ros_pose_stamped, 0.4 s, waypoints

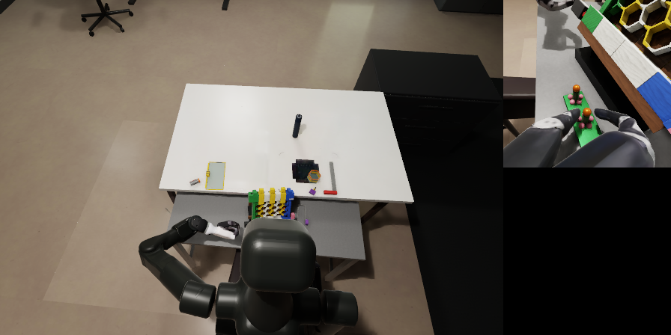R 341 -77 -44, 30 82 -50, 95 -28 12, 17, tips -10 90 171, -11 128 185, -17 88 124, -37 96 123, -56 103 119. L 370 131 11, 70 -69 -19, -69 -58 -42, 0, tips -10 107 162, -12 139 166, 6 108 114, 22 106 114, 43 109 112. Camera -90 49 1281, 53 3 -85, 6 -100 1
right_pose: {position: {x: 0.3413, y: -0.0773, z: -0.0445}, orientation: {x: -0.675, y: -0.541, z: -0.430, w: 0.259}}
right_gripper: {position: 0.0166}
right_thumb: {thumb_x: -0.0101, thumb_y: 0.0898, thumb_z: 0.1713}
right_index: {index_x: -0.0105, index_y: 0.1280, index_z: 0.1850}
right_middle: {middle_x: -0.0168, middle_y: 0.0884, middle_z: 0.1243}
right_ring: {ring_x: -0.0367, ring_y: 0.0964, ring_z: 0.1233}
right_little: {little_x: -0.0561, little_y: 0.1029, little_z: 0.1194}
left_pose: {position: {x: 0.3704, y: 0.1306, z: 0.0108}, orientation: {x: 0.631, y: -0.444, z: 0.627, w: 0.107}}
left_gripper: {position: 0.0000}
left_thumb: {thumb_x: -0.0102, thumb_y: 0.1067, thumb_z: 0.1615}
left_index: {index_x: -0.0115, index_y: 0.1388, index_z: 0.1657}
left_middle: {middle_x: 0.0061, middle_y: 0.1085, middle_z: 0.1138}
left_ring: {ring_x: 0.0224, ring_y: 0.1063, ring_z: 0.1137}
left_little: {little_x: 0.0428, little_y: 0.1087, little_z: 0.1125}

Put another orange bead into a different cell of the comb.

right_pose: {position: {x: 0.3425, y: -0.0743, z: -0.0435}, orientation: {x: -0.671, y: -0.544, z: -0.434, w: 0.255}}
right_gripper: {position: 0.0000}
right_thumb: {thumb_x: -0.0101, thumb_y: 0.0925, thumb_z: 0.1700}
right_index: {index_x: -0.0104, index_y: 0.1234, index_z: 0.1835}
left_pose: {position: {x: 0.3703, y: 0.1303, z: 0.0107}, orientation: {x: 0.631, y: -0.444, z: 0.627, w: 0.107}}
left_thumb: {thumb_x: -0.0102, thumb_y: 0.1060, thumb_z: 0.1618}
left_index: {index_x: -0.0115, index_y: 0.1381, index_z: 0.1654}
